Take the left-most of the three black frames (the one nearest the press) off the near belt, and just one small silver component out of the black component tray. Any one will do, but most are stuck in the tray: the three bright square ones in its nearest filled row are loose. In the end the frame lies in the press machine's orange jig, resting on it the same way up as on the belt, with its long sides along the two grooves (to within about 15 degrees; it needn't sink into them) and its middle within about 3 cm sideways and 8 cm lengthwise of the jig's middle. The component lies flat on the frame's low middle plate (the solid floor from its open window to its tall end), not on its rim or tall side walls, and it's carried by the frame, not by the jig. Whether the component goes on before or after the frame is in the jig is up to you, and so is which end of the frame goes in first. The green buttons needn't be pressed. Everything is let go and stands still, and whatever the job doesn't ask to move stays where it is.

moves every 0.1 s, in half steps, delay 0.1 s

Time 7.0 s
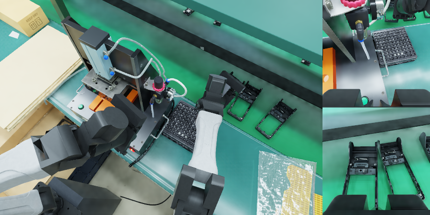C564 R568674341558563552567501426000 L483645293547574549572499431011

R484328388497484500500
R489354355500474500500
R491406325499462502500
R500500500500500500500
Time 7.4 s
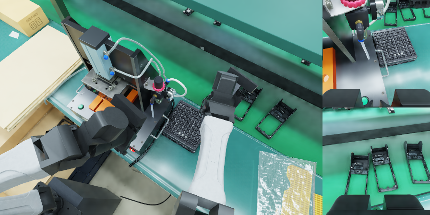C564 R566654320554566553571499429000 L483645293547574549572499431011

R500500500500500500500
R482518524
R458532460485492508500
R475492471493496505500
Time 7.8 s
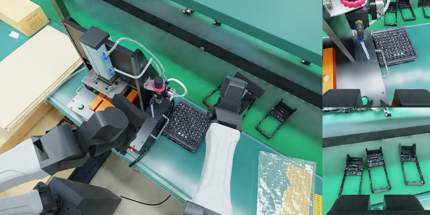C564 R568658323555565552570498429000 L483645293547574549572499431011

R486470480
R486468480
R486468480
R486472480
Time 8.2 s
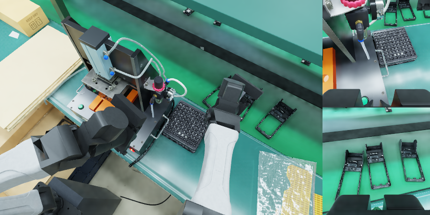C564 R568656322555565553570499429000 L483645293547574549572499431011

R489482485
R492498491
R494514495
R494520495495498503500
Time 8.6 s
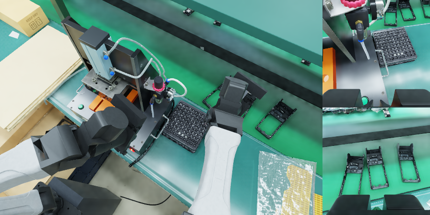C564 R567651321555564554570499429000 L483645293547574549572499431011

R496514499
R499508502
R502504504
R502502504
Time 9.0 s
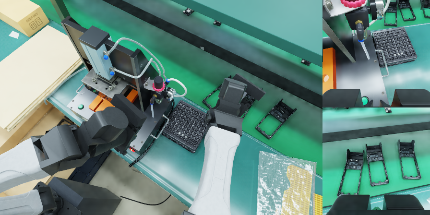C564 R566653320554566553571499429000 L483645293547574549572499431011

R493516520501500498525
R485528535500502500525
R476548558500504500520
R467568580
R471586579500506500500
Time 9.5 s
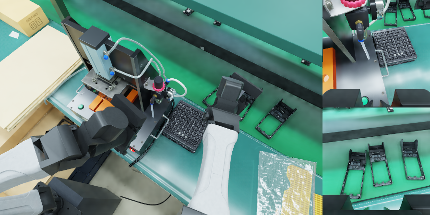C564 R563657326553566554571500430025 L483645293547574549572499431011

R482590564498508499500
R506578545503510497500
R520560538505512494500
R527538536509510492500
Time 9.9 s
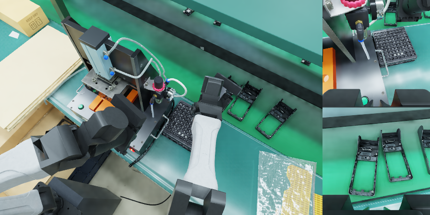C564 R558671331550570550572499431025 L483645293547574549572499431011

R527526536512510492500
R524512534514508491500
R523502531514508491500
R522498527512508492500
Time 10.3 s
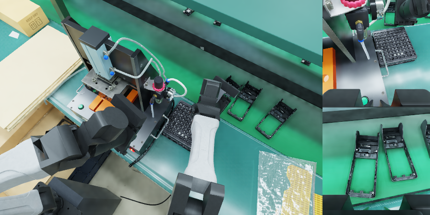C564 R559676333551570550571499430025 L483645293547574549572499431011

R520502523509508492500
R520504520508508494500
R520504520508508494500
R517504517508506494500
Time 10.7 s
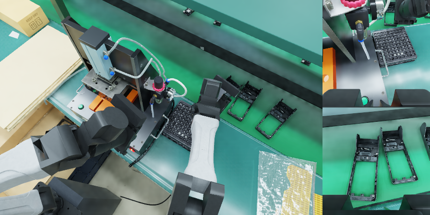C564 R560676334552568551571499429025 L483645293547574549572499431011

R512500511504504495500
R508496507
R505496504
hold
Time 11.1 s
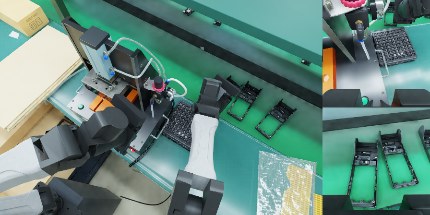C564 R561676336555566552569499427025 L483645293547574549572499431011

hold
R500504497
R500504497
R500504497
R500504497
hold
R509510508503500500500
R518518519504502498500
R529524531507502498500
R534526537508504497500
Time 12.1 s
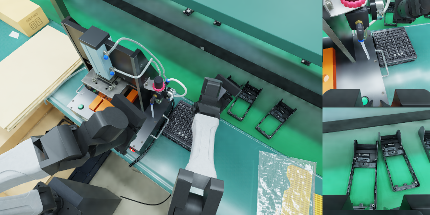C564 R563678337556565552568500427025 L483645293547574549572499431011

R528524529507502498500
R520524523
R509520514501500498500
R502516510
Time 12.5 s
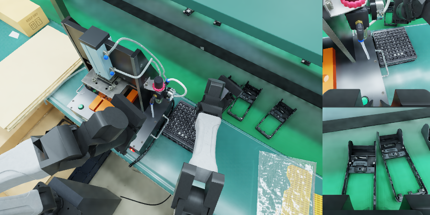C564 R568684341557564551567500425025 L483645293547574549572499431011

R498508509
R498500506
R498498506
R496500505
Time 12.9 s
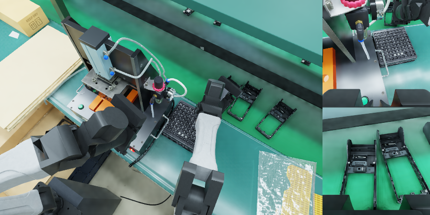C564 R568685341557564551567500425025 L483645293547574549572499431011

R496500505
R496500505
R497502503
hold
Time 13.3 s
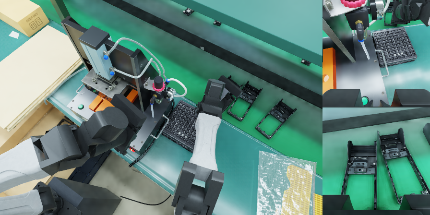C564 R568685342557563552567501425025 L483645293547574549572499431011

R498504499
R497504497
R498504496
R498506496
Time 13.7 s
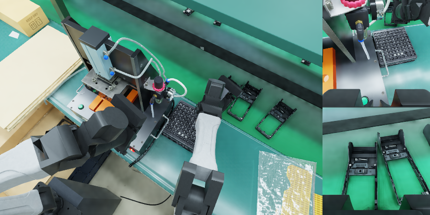C564 R568684342557563552567501425025 L483645293547574549572499431011

R498506496
R498506496497500500475
R500506494497500500475
R500506494497500500489
R500506494
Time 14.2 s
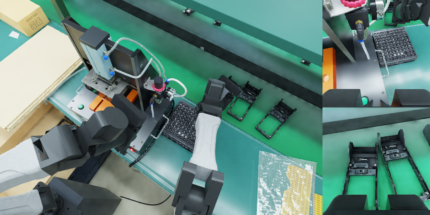C564 R568684342557563552567501425003 L483645293547574549572499431011

R498504496
R498504496
R500478494
R498452493
R492404488
R486354480
R483310464500498500497
R481274452507496498497
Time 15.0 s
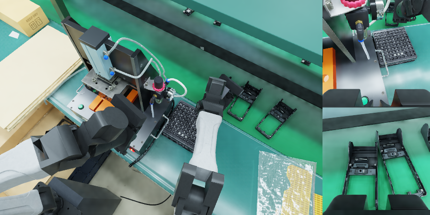C564 R568680339556567548567498425003 L483645293547574549572499431011

R487280412511486496497
R494304378517476496497
R495360350515464498497
R509402359523456498497
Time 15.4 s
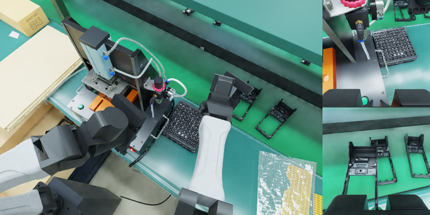C564 R564659318552570549572495431003 L483645293547574549572499431011

R504434374525446498497 L520508507500498500500
R489446385525436498497 L541516514500494500500
R474444393527426497497 L575528526500490500500
R469438396531422495497 L606538537501486498500
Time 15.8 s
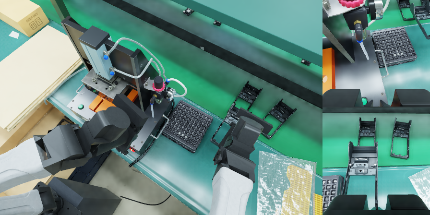C564 R565661288536574557584500446003 L486647293545575548573500431011

R469438396532420494497 L624538547504480495500
R467444392531420492497 L628534554505478491500
R463452402526424491497 L629528556506476490500
R457464407521428494497 L629530556506476490500
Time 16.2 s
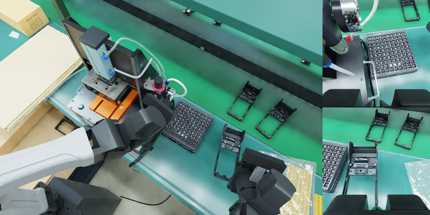C564 R564659268519569569595504469003 L501654298541577549576501435011

R449472421515434498497 L621534550505476491500
R445480429513440501497 L615540545507478492500
R447480446511450502497 L591550526505482494500
R449476458513460501497 L572558512504484495500
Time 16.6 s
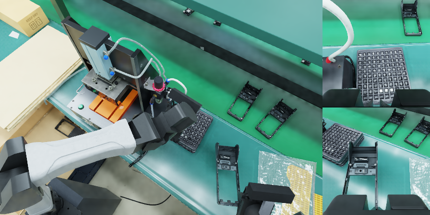C564 R561660252500567574600505496003 L521659306538575555582500443011

R456472480513470501497 L547562498503488497500
R466468494513480501497 L538560493503490497500
R473466503511486499497 L532552494504492495500
R479464506511492499497 L527550494504494495500
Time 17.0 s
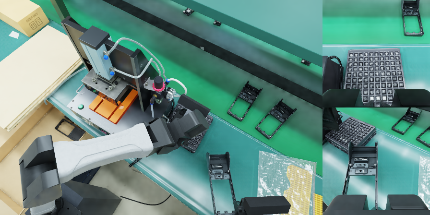C564 R558660248492566575600506506003 L525665304536575556583501445011

R483464507511494499497 L518546497503494497500
R486464507511494499497 L510546501
R489468506510496498497 L504546501
R493476505507498498497 L504546501
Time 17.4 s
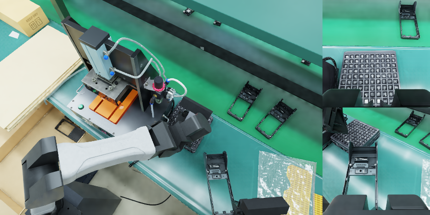C564 R556658248490564576599506508003 L528665304538573557584499446011

R500484503 L503546500
R503492503 L502546501
R506496502 L498542499
R506496502 L500526497
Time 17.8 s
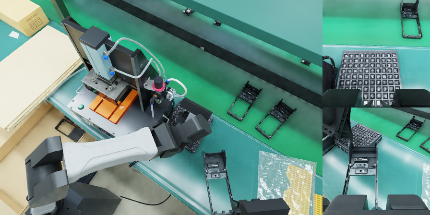C564 R555656249489562577599505510003 L528671304536574557585500447011

R507496501 L504504498
R507496501 L507492501
R506496502 L504490501
R504500501 L502492501
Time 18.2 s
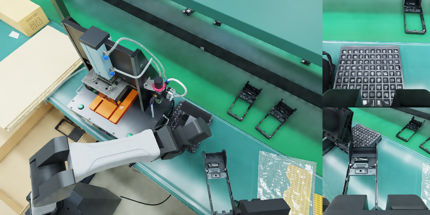C564 R555655249490562578599505509003 L528672303535574558585501447011

L500494503
L500494500
L500494500
L500494500
L500494500
L499494502
L501502498
L504510495
L505514494
L505518491
L502520491
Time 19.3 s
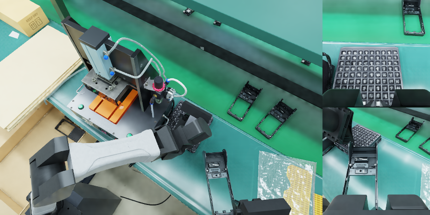C564 R555655249490562578599504509003 L529672303536573558585500447011

L500520494
L495520496
L496520499
L494520498
L494520498
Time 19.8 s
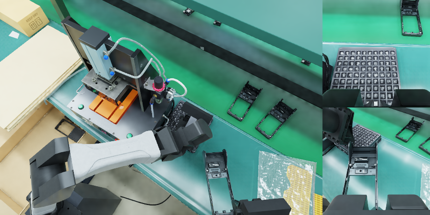C564 R555655249490562578599505509003 L530672303537572558585499447011

L494518498
L498514499
L498510499
L498508499
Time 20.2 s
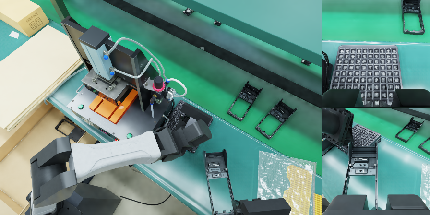C564 R556655249490562578599504509003 L529673303536573558585500447011

L500502500
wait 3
L503504500
L504510498
L504510498
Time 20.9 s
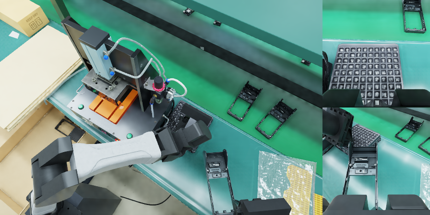C564 R556656249490562578599504509003 L529674303536573558585500447011

L501512498
L498512499
L497512500
L497510500
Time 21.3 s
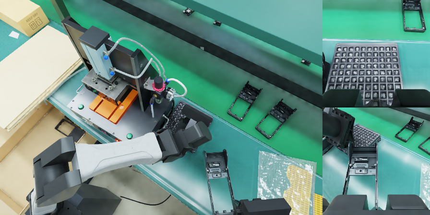C564 R556656249490562578599504509003 L529676302536573558585500447011

L497508500
L500504500
hold
hold
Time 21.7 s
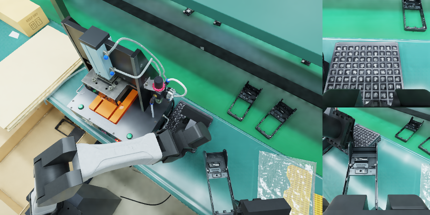C564 R556656249490562578599504509003 L529677302536573558585500447011

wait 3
L499502502500498500488
L497502500500498500488
L497502500
hold
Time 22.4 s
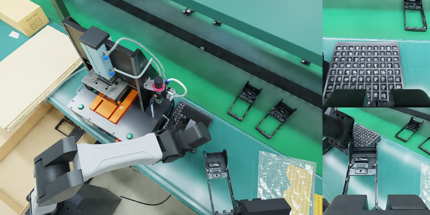C564 R556656249490562578599504509003 L529677302536573558585500448004

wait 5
L500496500
L502490501
L503478500
L504464501503500500496
L501440498503504500496
L500416497501508498496
L497372492501514498496
L493332486503520497496
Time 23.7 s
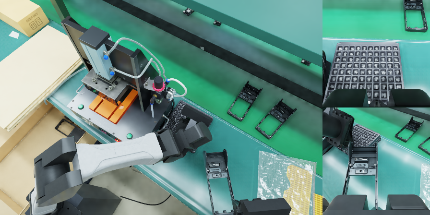C564 R556656249490562578599504509003 L529675302534574558585502448004

L495302466502534494496
L493290447502544491496
L498336411501558493496
L503392381498570499496
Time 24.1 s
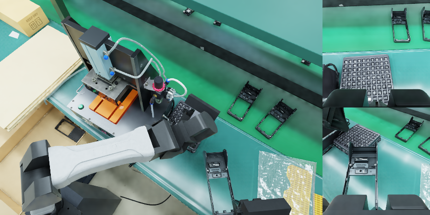C564 R556656249490562578599504509003 L530653300543571556579500439004

L507442361497576503496
L507472358498580506496
L504482371498574506496
L508470387500568500496
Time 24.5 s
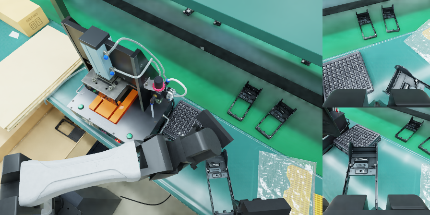C564 R556656249490562578599504509003 L533648278558573535551501414004

L518464418501554493496
L527468439501544490496
L529472467501530487496
L533480486502520489496
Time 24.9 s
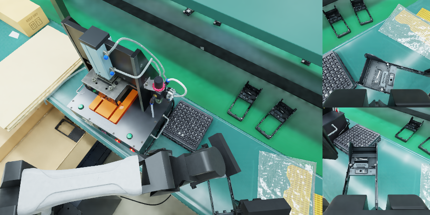C564 R556656249490562578599504509003 L535649268563574522533500406004

L527480494501514490496
L521484494501512493496
L517480493501510493496
L515474495501510490496
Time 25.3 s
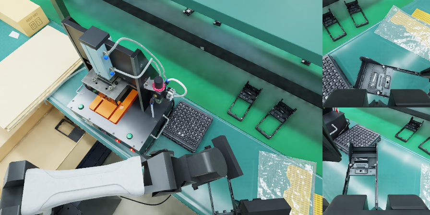C564 R556656249490562578599504509003 L537650268564574521531500405004

L515474495501510490496
L515474495499510492496
L511476496501508493496
L508478499500504494496
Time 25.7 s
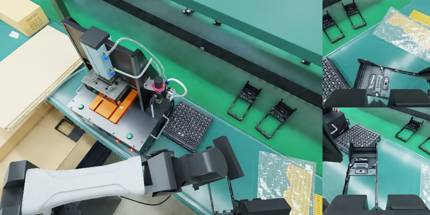C564 R556656249490562578599504509003 L538650267566573519528500404004

L507480501
L506482502
L502488501
L499494502
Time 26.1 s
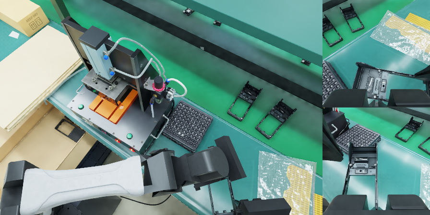C564 R556656249490562578599504509003 L539647267568571518526499404004

hold
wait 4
L513504506
L531512511
L542524516
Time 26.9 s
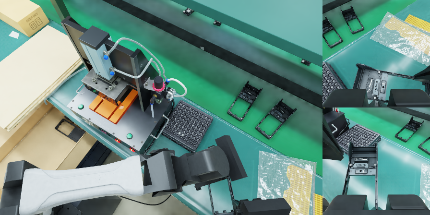C564 R556656249490562578599504509003 L540646267569570518526499404004

L545548515499500507496
L528564514499500513496
L515564510498500514496
L501554508498500514496
